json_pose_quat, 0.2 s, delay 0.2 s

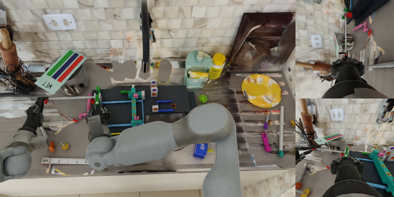R 578 133 100, 86 18 -48, 20 -98 -2, 18. L 599 367 100, 94 1 -34, -34 1 -94, 16. Camera 126 -62 952, 48 -2 -88, -4 -100 0
{"right": {"position": [0.578, 0.133, 0.100], "rotation": [0.060, -0.856, -0.079, -0.507], "gripper": 0.018}, "left": {"position": [0.599, 0.367, 0.100], "rotation": [0.411, -0.578, 0.579, -0.402], "gripper": 0.016}}

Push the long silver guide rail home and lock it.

{"right": {"rotation": [0.062, -0.856, -0.082, -0.507], "gripper": 0.034}, "left": {"position": [0.597, 0.364, 0.099], "rotation": [0.408, -0.579, 0.581, -0.402], "gripper": 0.000}}
